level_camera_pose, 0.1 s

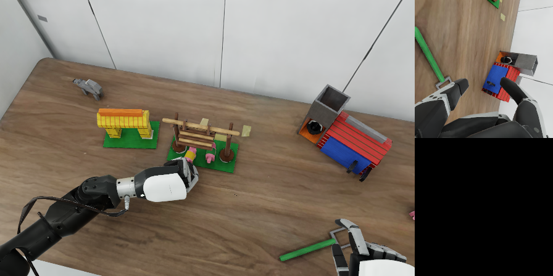R 247 591 108, -3 65 76, -1 -76 65, 44, tips -10 123 180, -8 188 174, -12 129 110, -34 125 105, -51 127 109. L -55 721 320, 27 49 83, 94 7 -34, 7, tips 49 143 167, 45 171 161, 41 132 105, 62 129 97, 78 128 96. Camera 764, 0 88 48, 100 0 0
R562648277497565576499424565044t500500500i500500500m500500500r500500500l500500500 L486680330527549583594507466007t500500500i500500500m500500500r500500500l500500500

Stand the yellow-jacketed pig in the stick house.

R562648277497565576499424565050 L488680333528549583593506464000
